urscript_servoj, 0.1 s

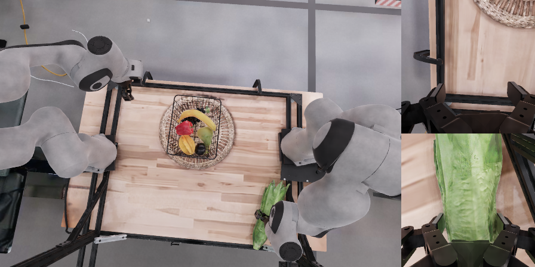R joints 33 16 27 -153 -20 154 150, -313 -296 34, 18 -8 -98, -47 -88 -2, 69. L joints 28 -30 32 -169 24 140 -4, 261 285 182, 0 0 -100, -100 2 0, 85. Camera -143 2 1130, 20 -1 -98, -4 -100 0
servoj([0.5779, 0.2721, 0.4735, -2.6777, -0.3542, 2.6957, 2.6259]) # right
rq_move(47) # right
servoj([0.4935, -0.5298, 0.5545, -2.9496, 0.4173, 2.4427, -0.0779]) # left
rq_move(0) # left

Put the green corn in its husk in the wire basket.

servoj([0.5482, 0.2272, 0.5161, -2.6858, -0.2905, 2.6582, 2.5757]) # right
rq_move(167) # right
